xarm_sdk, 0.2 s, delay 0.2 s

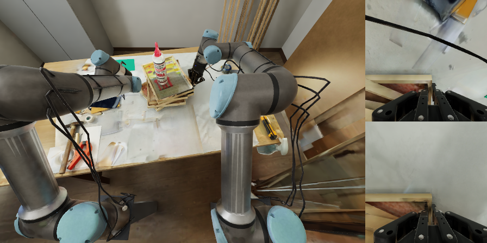R 731 -48 25, -23 25 -94, -74 -67 0, 10. L 720 297 28, 28 -32 -91, 75 66 0, 10. Camera 74 -3 761, 47 2 -88, 2 -100 -1
right.set_servo_cartesian([730.9, -48.5, 25.4, -179.8, 19.9, -47.8])
right.set_gripper_position(101)
left.set_servo_cartesian([720.4, 296.7, 27.8, -179.8, 24.8, 131.5])
left.set_gripper_position(101)

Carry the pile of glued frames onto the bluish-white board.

right.set_servo_cartesian([730.4, -50.0, 23.7, -179.8, 19.8, -47.7])
right.set_gripper_position(299)
left.set_servo_cartesian([719.6, 297.0, 27.5, -179.8, 24.9, 131.5])
left.set_gripper_position(297)
